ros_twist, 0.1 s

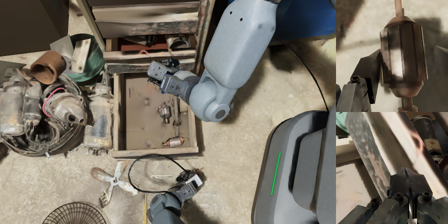R 557 -194 423, 67 -46 -58, -15 -85 51, 3. L 307 93 44, -26 -47 -85, -79 61 -9, 53. Camera 393 156 1187, 9 -26 -96, -96 -30 -1

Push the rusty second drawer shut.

right_twist: {linear: {x: 0.006, y: 0.003, z: 0.011}, angular: {x: -0.02, y: -0.01, z: 0.03}}
right_gripper: {position: 0.002}
left_twist: {linear: {x: -0.022, y: 0.020, z: 0.216}, angular: {x: 0.00, y: 0.00, z: 0.00}}
left_gripper: {position: 0.013}
